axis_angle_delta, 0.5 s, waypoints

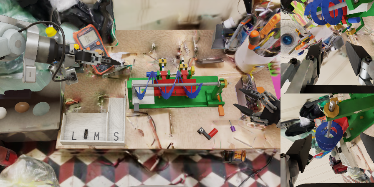R 432 -260 144, 58 78 -22, -29 -5 -96, 69. L 504 130 231, 12 -87 -49, 50 48 -72, 35. Camera 103 46 844, 44 1 -90, 1 -100 -1

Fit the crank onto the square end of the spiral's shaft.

right position: -3.2 2.5 -1.5; rotation: -0.80 0.59 -0.02 20.3; gripper: 7.1
left position: 0.0 0.0 0.0; rotation: -0.96 -0.25 0.08 0.1; gripper: 3.6
